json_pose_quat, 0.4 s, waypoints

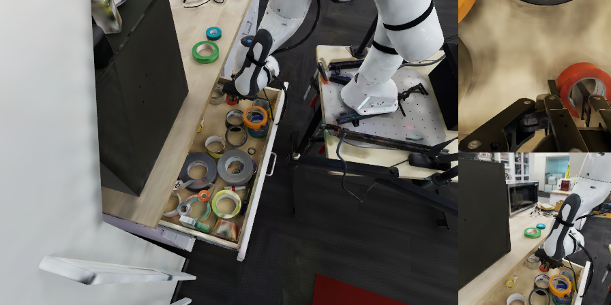R 508 -37 -136, 13 -3 -99, 98 -17 14, 16. Camera 479 715 798, 4 -45 -89, -100 -8 0
{"arm": {"position": [0.508, -0.037, -0.136], "rotation": [0.055, 0.765, 0.641, 0.041], "gripper": 0.016}}

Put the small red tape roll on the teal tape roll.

{"arm": {"position": [0.488, -0.033, 0.029], "rotation": [0.054, 0.765, 0.640, 0.043], "gripper": 0.000}}
